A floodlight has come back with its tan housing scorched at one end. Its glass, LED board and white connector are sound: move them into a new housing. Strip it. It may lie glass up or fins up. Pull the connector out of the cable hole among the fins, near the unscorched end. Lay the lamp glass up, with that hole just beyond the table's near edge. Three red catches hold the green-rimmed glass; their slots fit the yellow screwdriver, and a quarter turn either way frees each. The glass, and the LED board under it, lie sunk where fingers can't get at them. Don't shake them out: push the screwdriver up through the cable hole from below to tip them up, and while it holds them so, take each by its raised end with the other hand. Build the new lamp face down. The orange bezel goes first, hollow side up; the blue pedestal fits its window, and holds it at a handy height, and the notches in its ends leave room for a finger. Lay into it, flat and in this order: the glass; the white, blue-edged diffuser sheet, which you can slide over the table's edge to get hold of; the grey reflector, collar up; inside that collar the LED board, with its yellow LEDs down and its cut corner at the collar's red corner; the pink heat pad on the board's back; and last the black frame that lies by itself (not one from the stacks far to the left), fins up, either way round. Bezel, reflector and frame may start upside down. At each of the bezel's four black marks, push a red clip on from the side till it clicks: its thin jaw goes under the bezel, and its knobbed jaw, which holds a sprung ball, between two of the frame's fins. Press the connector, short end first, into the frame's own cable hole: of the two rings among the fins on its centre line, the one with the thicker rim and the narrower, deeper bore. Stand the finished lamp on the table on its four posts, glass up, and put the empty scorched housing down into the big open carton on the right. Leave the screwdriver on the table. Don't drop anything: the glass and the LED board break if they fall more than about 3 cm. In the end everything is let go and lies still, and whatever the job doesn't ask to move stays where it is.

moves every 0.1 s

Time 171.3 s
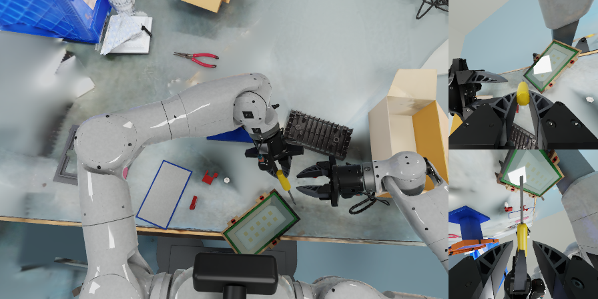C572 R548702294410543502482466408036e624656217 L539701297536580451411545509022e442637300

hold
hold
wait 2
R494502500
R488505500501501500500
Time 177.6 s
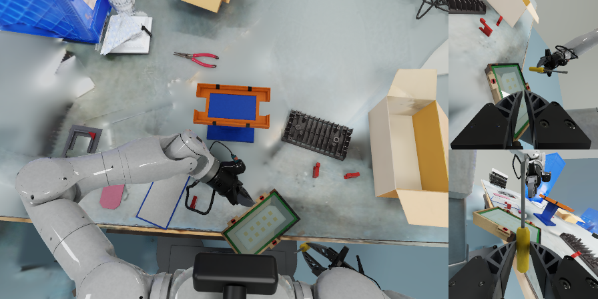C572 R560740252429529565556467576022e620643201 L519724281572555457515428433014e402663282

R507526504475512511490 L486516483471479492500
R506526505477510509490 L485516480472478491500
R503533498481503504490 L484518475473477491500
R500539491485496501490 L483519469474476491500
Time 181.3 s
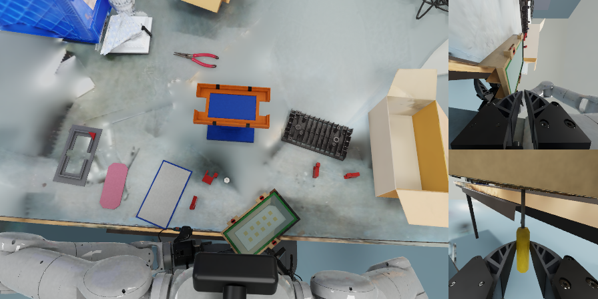C572 R522780256440523577576487564022e605703228 L503741252598512513511401509014e383674246

R497491500
R497491501
R497491501
R497491500
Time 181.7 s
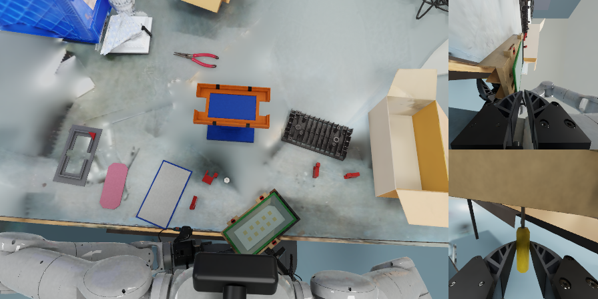C572 R521777256440523577576487563022e607701228 L503741252598512513511401509014e383674246

R497491500
R497495500
R498498500
hold
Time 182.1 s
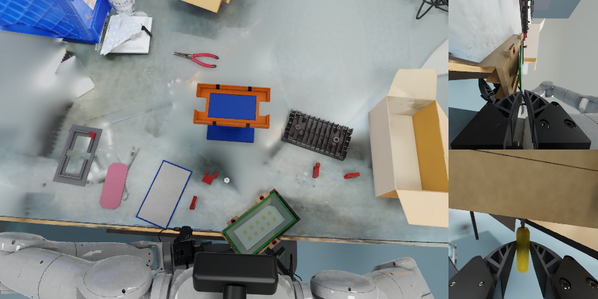C572 R521775256440523577576487563022e607701228 L503741252598512513511401509014e383675246

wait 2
L506503503501502499500
L512507506501503499500
L514505507
L512502505
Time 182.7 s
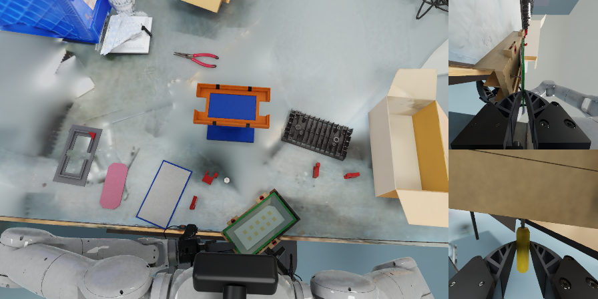C572 R521775256440522577576487564022e607701228 L507742253599511510510401509014e385678249

L510501503
L510501504
L506501503501500500486
L502500502501500500486
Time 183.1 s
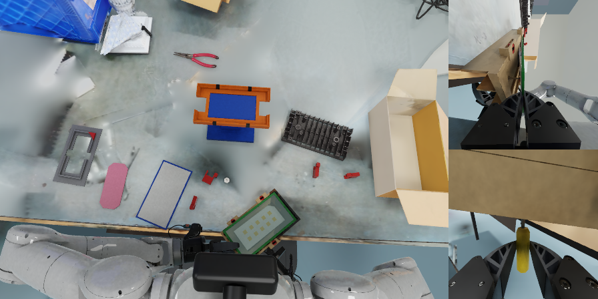C572 R520775256440522577576487564022e607701228 L509742253599511510510401508004e386680250

L500501502
L500500502
L500500502
L500500502
L500500502
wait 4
L500495501
L500489501
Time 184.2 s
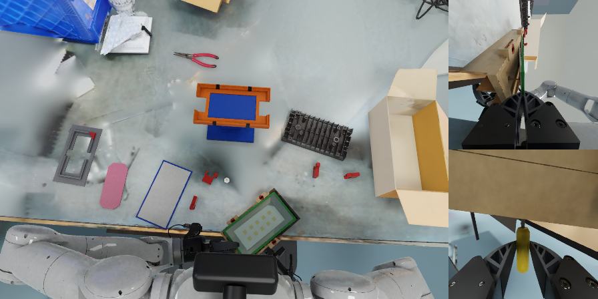C572 R520775256440522577576487564022e607701228 L509742254599511510511401508003e386679250

L500482500
L500479499
L500474504502500499497
L499470510504501499497
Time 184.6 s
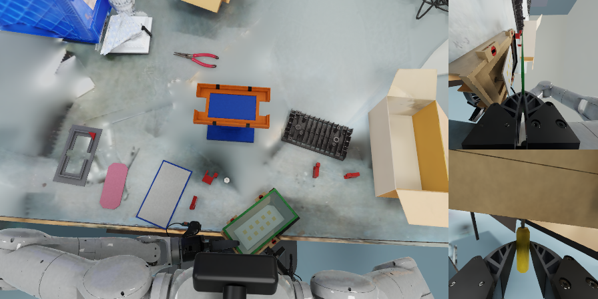C572 R520775256440522577576487564022e607701228 L509733255599511511510401506003e384674248

L497468527510502498497
L494468542516502498497
L492465555522501498497
L492462561525502497497
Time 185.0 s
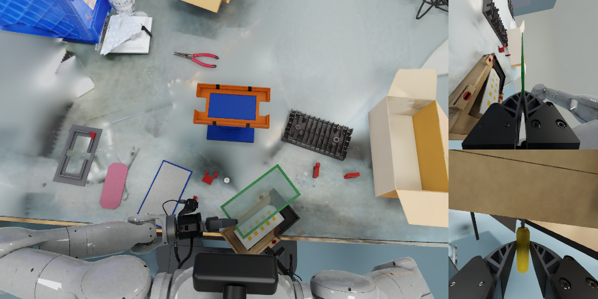C572 R520775256440522577576487564022e607701228 L508721272599505510507402483003e382668248

L491463564528501499497
L490465564530500500497e501500504
L490468560530499501497e502503505
L490474556529498502497
